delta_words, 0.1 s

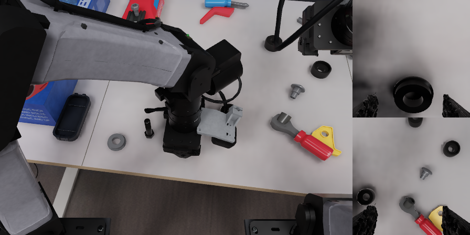R 235 334 350, 2 86 51, 100 -1 -4, 61. L 14 527 274, 3 100 2, -14 3 -99, 60. Camera 555, -1 85 53, 100 1 0

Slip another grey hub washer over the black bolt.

R tipaway 0 open 1 L left 4 down 15 near 3 tipnear 1 ccw 1 tipleft 2 open 1
